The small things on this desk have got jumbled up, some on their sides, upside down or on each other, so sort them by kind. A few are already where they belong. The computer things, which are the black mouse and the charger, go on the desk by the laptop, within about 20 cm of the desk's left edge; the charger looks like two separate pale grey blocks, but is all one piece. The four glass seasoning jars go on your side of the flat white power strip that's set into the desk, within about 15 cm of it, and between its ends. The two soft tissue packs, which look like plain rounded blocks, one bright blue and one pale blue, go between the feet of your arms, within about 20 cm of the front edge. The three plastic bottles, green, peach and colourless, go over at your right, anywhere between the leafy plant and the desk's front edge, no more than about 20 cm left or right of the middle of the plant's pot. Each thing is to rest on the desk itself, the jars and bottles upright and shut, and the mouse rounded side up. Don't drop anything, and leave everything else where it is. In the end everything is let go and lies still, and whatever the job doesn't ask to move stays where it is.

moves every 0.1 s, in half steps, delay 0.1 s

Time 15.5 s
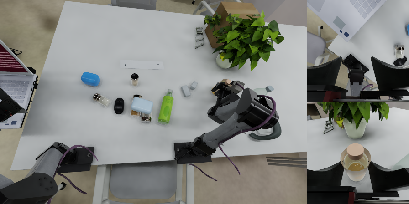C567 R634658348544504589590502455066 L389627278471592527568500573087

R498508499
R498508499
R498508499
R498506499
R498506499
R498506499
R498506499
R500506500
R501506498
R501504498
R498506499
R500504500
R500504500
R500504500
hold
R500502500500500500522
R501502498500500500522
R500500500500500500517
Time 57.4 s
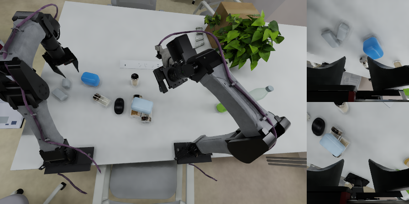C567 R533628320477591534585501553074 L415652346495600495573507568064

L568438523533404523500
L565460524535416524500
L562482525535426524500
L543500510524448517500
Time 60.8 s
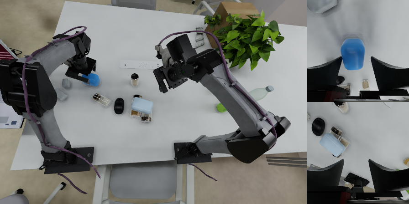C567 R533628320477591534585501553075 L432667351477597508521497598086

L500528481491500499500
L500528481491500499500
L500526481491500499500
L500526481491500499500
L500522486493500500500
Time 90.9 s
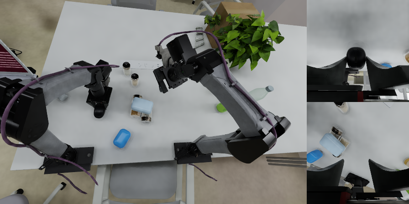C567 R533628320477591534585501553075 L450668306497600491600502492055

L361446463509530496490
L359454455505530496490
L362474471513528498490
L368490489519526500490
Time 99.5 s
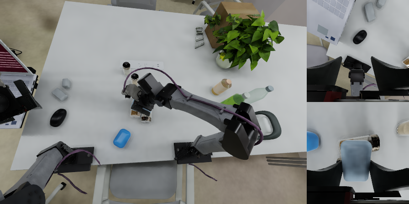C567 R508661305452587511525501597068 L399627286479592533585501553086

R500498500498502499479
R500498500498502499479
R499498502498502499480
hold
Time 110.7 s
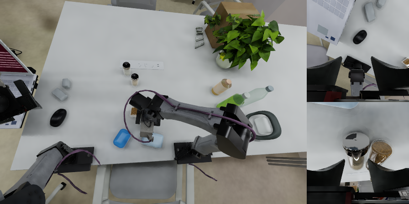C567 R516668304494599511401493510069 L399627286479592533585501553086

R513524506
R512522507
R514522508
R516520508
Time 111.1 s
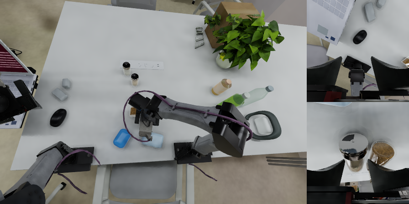C567 R516670305495599511401494510069 L399627286479592533585501553086

R516518505
R516518501496496495500
R514516500496496495500
R514514500
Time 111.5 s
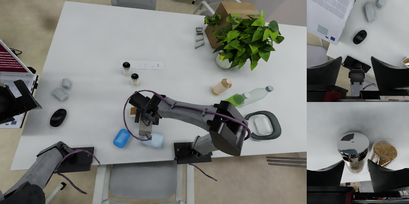C567 R516672306495599511401494510069 L399627286479592533585501553086

R514510500
R514510500
R513510498
R514510500
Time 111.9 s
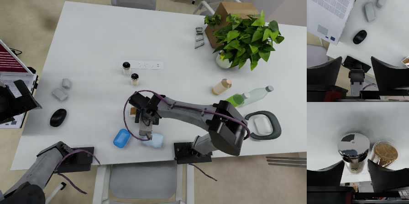C567 R516672306496599511401494510069 L399627286479592533585501553086

R513508498
R507506497
R502502497
hold
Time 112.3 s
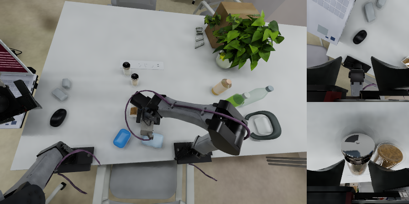C567 R518673306497599511401496509069 L399627286479592533585501553086

hold
R501500498499500502469
R501500498500500500469
R503500499500502500483
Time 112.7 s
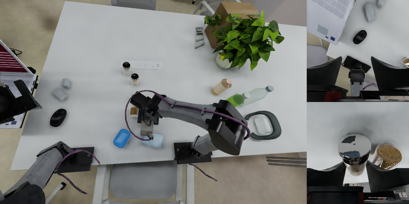C567 R517673306496599510400495509056 L399627286479592533585501553086

R503500499500502500483
R503500499500502500483
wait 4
R507474497498502499490
R511448493498502496490
R502418501496506510490
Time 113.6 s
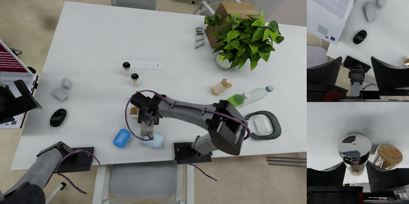C567 R520673304499600508400499509056 L399627286479592533585501553086

R474390524503512530490
R486386534496528549490
R520398529484542556490
R511398566482550567490
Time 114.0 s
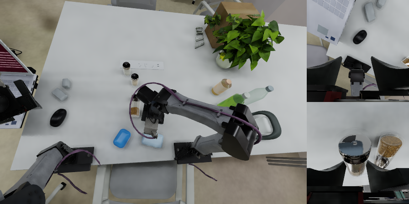C567 R524663305492600501403492521056 L399627286479592533585501553086

R478396604488552577490
R460406621485552578490
R457412626484550579490
R471450604471550574490
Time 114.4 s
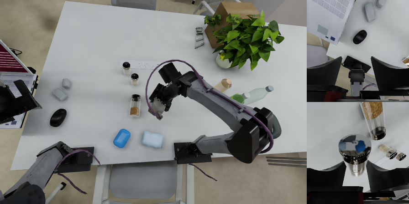C567 R529653320460592501423466554056 L399627286479592533585501553086

R477474587461550570490
R467450599465550575490
R452416623477552580490
R449422609475552579490
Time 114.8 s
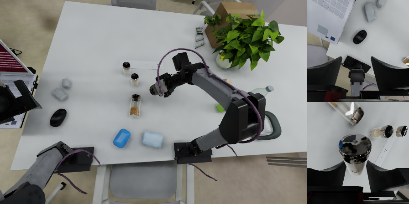C567 R530655336434575504457459580056 L399627286479592533585501553086

R455450576461550575490
R459472547452542569490
R461480532450536566490
R458478526454532559490
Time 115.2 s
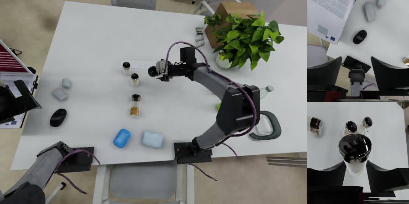C567 R525650353416549522498456590056 L399627286479592533585501553086

R457476523456528555490
R454478525458526552490
R450484528460526550490
R448494531458528549490
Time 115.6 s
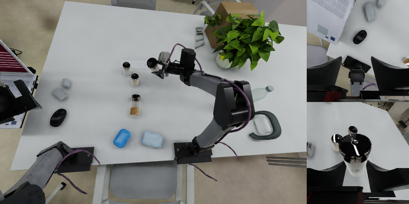C567 R519648361410527533525470592056 L399627286479592533585501553086

R446502535458530549490
R448520538463528541490
R454532544470530533490
R469546535474524519490
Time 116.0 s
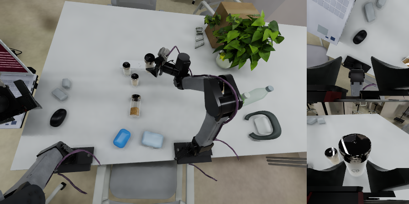C567 R512651366411512543542491590056 L399627286479592533585501553086

R480550525480516509490
R486518519492508505490
R487488518504504505490
R482466517510502506490
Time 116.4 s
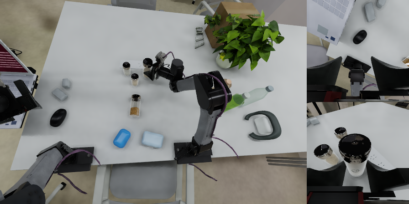C567 R511663367414516549550507586056 L399627286479592533585501553086

R483464516511500505490
R483468516510500504490
R483468516512500503490
R484468514511500502490
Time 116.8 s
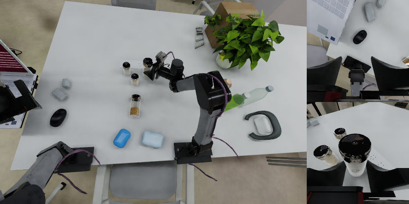C567 R511662368414516549551507586056 L399627286479592533585501553086

R487470513510500504490
R493476512508500503490
R497486508
R500492504
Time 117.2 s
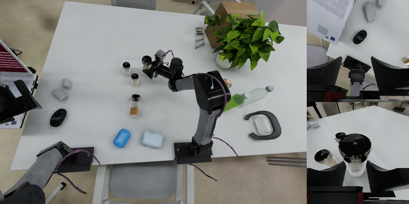C567 R509659369414513550550504586056 L399627286479592533585501553086

R500496500
hold
R502514501503500502490
R502532501508500503490
R504554498498500499490
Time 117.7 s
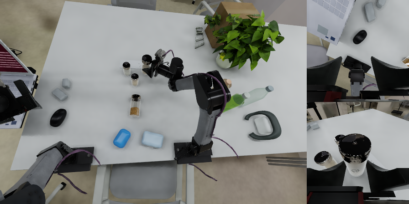C567 R509657370414509550550501586056 L399627286479592533585501553086

R506576490486500496490
R506556490488500497490
R505534491492500497490
R504520493
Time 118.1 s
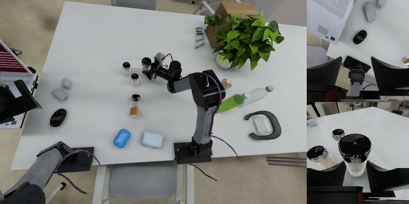C567 R509664370414510550551502586056 L399627286479592533585501553086

R504518493
R504518493
R504518493
R504516493
R504516493
R504516493
R504514493
R503510495
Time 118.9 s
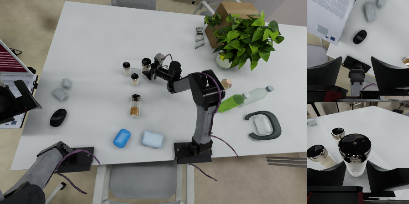C567 R509665370414511550551502586056 L399627286479592533585501553086

R503508495
R503508495
R503508495
R500508496
R500508496
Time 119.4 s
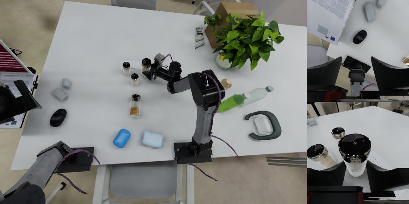C567 R509665370414511550550502586056 L399627286479592533585501553086

R500508496
R502506497
R500506496
R500506496
R500506496
R502506497
R499506497
R499506497
R499506497
R501506498
R501506498
R501504498
R499504497
R499504497
R501504498
R501504498
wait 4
R501502498500500500532
R501502498500500500533
R499490506503500502524
R496472518510500504500
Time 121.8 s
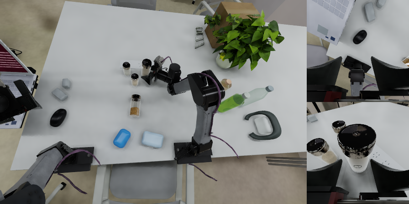C567 R510669367414515549550506586086 L399627286479592533585501553086

R496472518510500504500
R494474517510500504500
R496478514508500503500
R497488508
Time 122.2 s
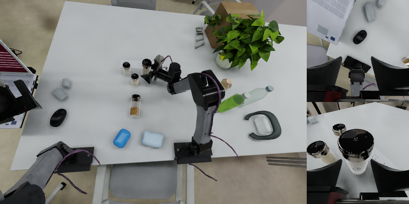C567 R509667368414513549550505587087 L399627286479592533585501553086

R500494504
R501496503
hold
hold
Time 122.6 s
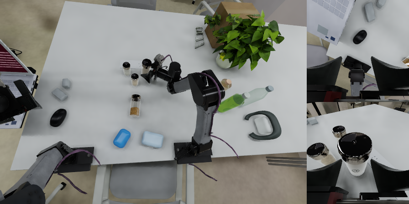C567 R509666369414512549550504587087 L399627286479592533585501553086

hold
R515494488
R529488476498500499500
R550488458493500496500
R563478447491498495500
R572456437480502497500
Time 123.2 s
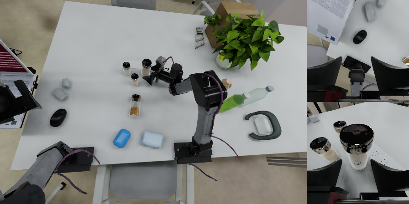C567 R515668364414516548550509586087 L399627286479592533585501553086

R574446426467506501500
R539452414447512502500
R505460409433516501500
R478448425434520499500
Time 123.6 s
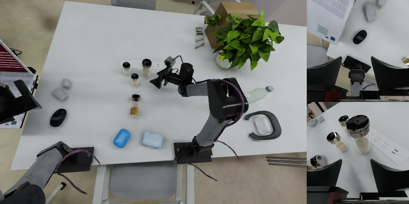C567 R523663353416529546554528579087 L399627286479592533585501553086

R464430445441524496500
R463430454447528491500
R467436454447532486500
R470448442447534479500
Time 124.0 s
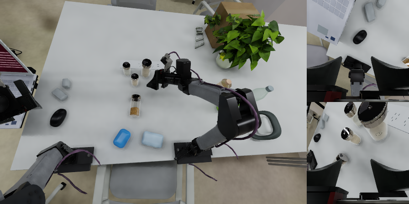C567 R518656339423552536562554557087 L399627286479592533585501553086

R472454435448538475500
R472458435450540467500
R472464435451542461500
R472466435460544454500
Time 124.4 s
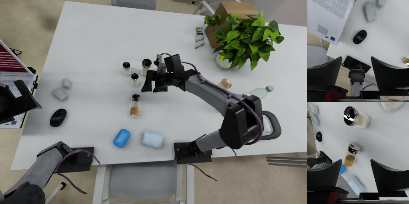C567 R511651322442579519581554522087 L399627286479592533585501553086

R469470436464546447500
R460500443475542445500
R451526451487536445500
R462552467494524456500
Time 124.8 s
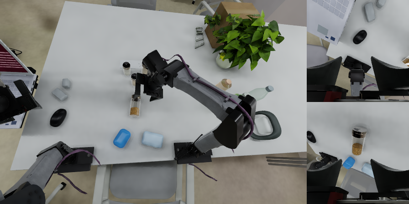C567 R504646310465593509594535502087 L399627286479592533585501553086

R476562483497516470500
R497542498502510482500
R506520506505508489500
R507506507506504494500
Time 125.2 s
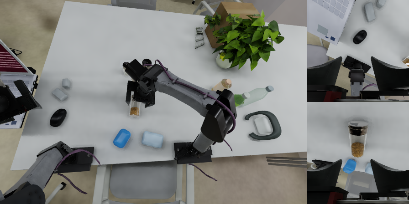C567 R499654305480598507598521495087 L399627286479592533585501553086

R506504506505502496500
R505504503503502495500
R506504501503500495500
R506504501
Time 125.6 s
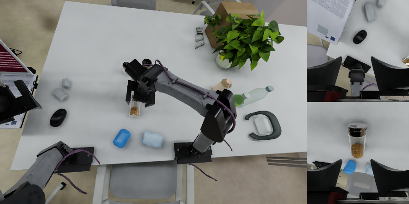C567 R499655306480598508598520494087 L399627286479592533585501553086

R504504500
R504502498
R502502497
R502502497
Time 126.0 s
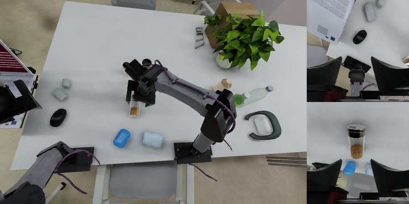C567 R500655307482598509598519494087 L399627286479592533585501553086

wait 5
R495534497500496500500
R488568497502494501500
R488586493
R497586486496500495500
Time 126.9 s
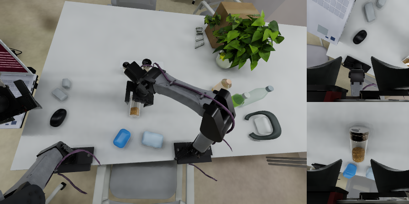C567 R497660307479597511598521496087 L399627286479592533585501553086

R496568491496502495500
R493554496
R497540498
R502532497
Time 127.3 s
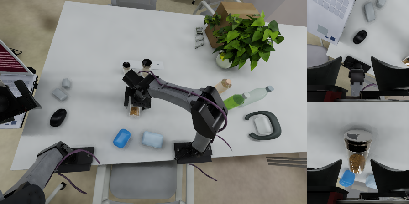C567 R496670306481598510598520498087 L399627286479592533585501553086

R503520495
R502514497
R502512497
R502510497
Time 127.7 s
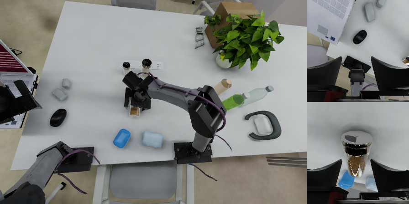C567 R496672306481598510598519497087 L399627286479592533585501553086

R502510497
R501508498
R501506498
hold
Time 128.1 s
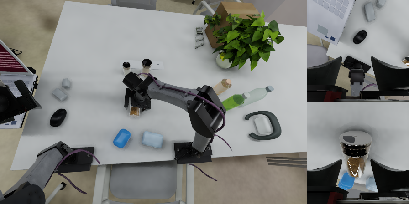C567 R496673306482598509598519496087 L399627286479592533585501553086

hold
hold
R499500502498498499460
R499500502498498499460
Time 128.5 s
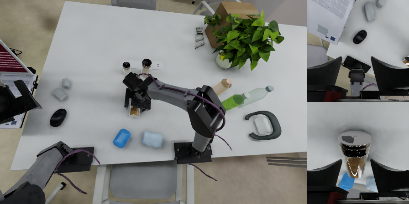C567 R497674305482598509598519495078 L399627286479592533585501553086

R499498502500498500468
R499496502500498500483
R499496502500498500483
R499496502500498500483
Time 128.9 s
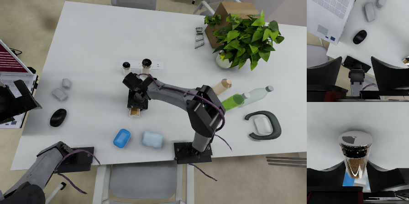C567 R497674305482598509598518496056 L399627286479592533585501553086

R499496502
R498496503
R498496503
R498498503
R498498503
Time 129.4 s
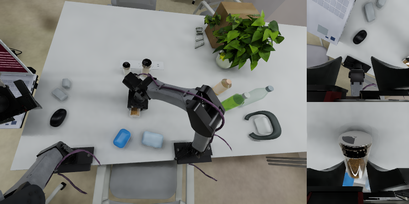C567 R497674305483598509598518496056 L399627286479592533585501553086

R498498503
R499498502
hold
hold
R497498501
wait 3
R493464503
R490432505502500504490
R498412522514490508490
R507406535524482515490
R548412544543468522490
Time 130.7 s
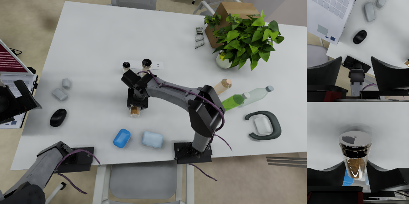C567 R497669306484598508599517499056 L399627286479592533585501553086

R582418558561460531490
R607420566571458530490
R613424565573454526490
R597430572576454526490
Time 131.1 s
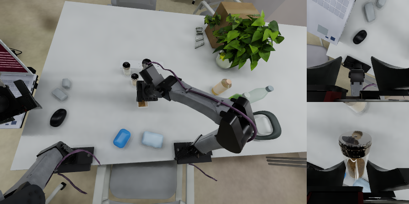C567 R507657317463586534592531522056 L399627286479592533585501553086

R585434571577452527490
R572446570573450526490
R562456567571450525490
R545464561563452527490
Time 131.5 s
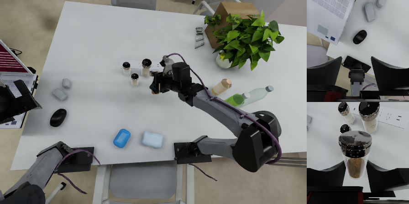C567 R523648335443557559581530550056 L399627286479592533585501553086

R530468554554454531490
R516466562555452525490
R509460569559452518490
R501472559552456518490
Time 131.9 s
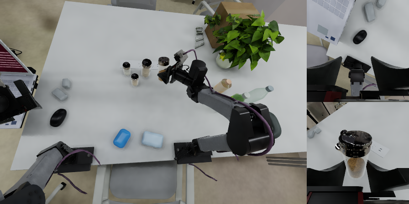C567 R531642352426524563567517572056 L399627286479592533585501553086

R496478559544460520490
R494498551533462518490
R494518548524466517490
R492548532512470515490
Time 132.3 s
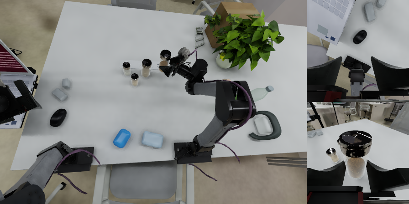C567 R531642366415499553553499585056 L399627286479592533585501553086

R490570520501474510490
R493578503487482506490
R498570496483490504490
R501530498491496504490
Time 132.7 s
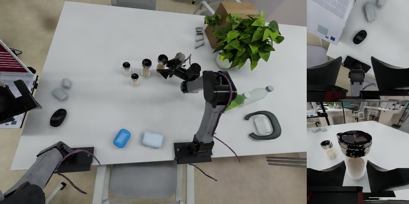C567 R530656369409495542542501591056 L399627286479592533585501553086

R504500505
R505480508
R505478508
R506482506
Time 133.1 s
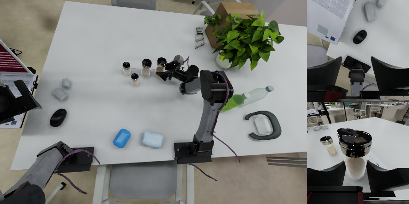C567 R529660368409496541541504591056 L399627286479592533585501553086

R506482506
R504484505
R503488502
R502490501
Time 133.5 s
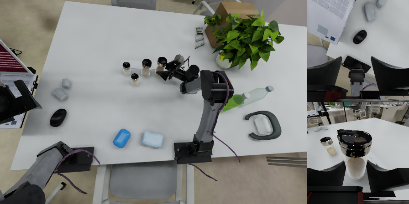C567 R530660369409495541541504591056 L399627286479592533585501553086

R502490501
R502490501
R500492500
R500492500
R500492500
R500492500
R500492500
R500492500
R500492500
R500492500
R500494500
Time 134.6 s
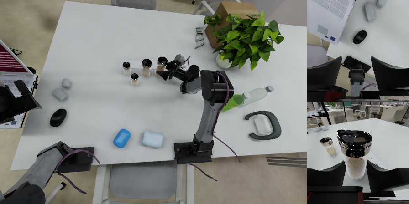C567 R530659369409495541541504591056 L399627286479592533585501553086

hold
hold
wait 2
R499512502503500499490
R499522506507500500490
